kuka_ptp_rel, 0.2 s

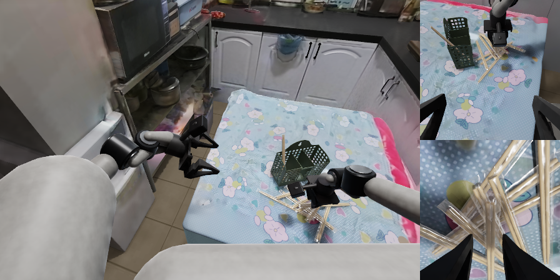R joints -6 60 -32 -106 -35 19 -63, 416 -304 62, 0 0 -100, 100 7 0, 30. L joints 2 52 -13 -129 18 16 -64, 433 43 283, 1 -89 -45, -100 0 -1, 89. Torso joints 623. Base. Camera 64 58 730, 70 0 -71, 0 -100 0

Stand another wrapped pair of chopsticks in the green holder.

R: PTP_REL {A1 -0.18, A2 -0.23, A3 0.00, A4 0.45, A5 -0.16, A6 -0.54, A7 -0.04}
R: GRIP(30.4)
